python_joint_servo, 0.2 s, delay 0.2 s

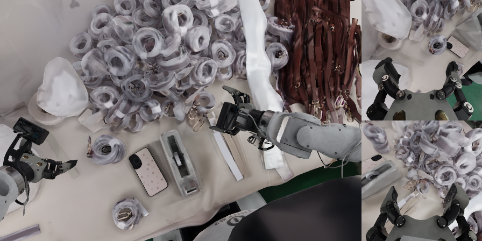R joints -55 -21 31 -131 -51 10 24, 394 -101 191, 66 59 -46, 74 -61 28, 119. L joints 40 -1 -37 -106 8 -29 -43, 421 360 229, 41 -41 -82, -71 -71 0, 120. Camera 226 70 1002, 20 -7 -98, -34 -94 0
right.servo_j([-0.956, -0.372, 0.538, -2.279, -0.883, 0.174, 0.418])
right.gripper.move(0.119)
left.servo_j([0.690, -0.022, -0.651, -1.844, 0.145, -0.499, -0.743])
left.gripper.move(0.120)

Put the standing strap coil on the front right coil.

right.servo_j([-1.017, -0.470, 0.618, -1.973, -0.913, 0.117, 0.179])
right.gripper.move(0.120)
